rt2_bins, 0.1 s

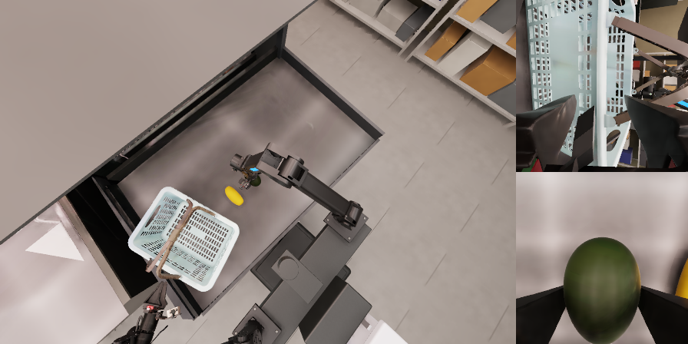R 389 -160 77, -2 1 -100, -5 100 1, 62. L 335 421 206, 51 -80 -33, 9 -33 94, 54. Camera 230 -29 1079, 16 -17 -97, -74 -68 0

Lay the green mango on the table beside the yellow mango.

0 128 133 125 129 128 127 113 128 128 128 128 128 128 94
